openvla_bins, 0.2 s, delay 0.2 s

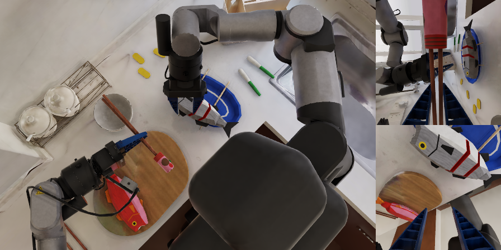R -8 -43 920, -2 64 77, 100 -1 3, 45. L -127 31 838, 80 -52 29, -12 32 94, 17. Camera 1240, 0 -21 -98

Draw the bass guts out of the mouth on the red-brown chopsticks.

111 127 112 87 162 172 112 128 128 128 128 128 128 25
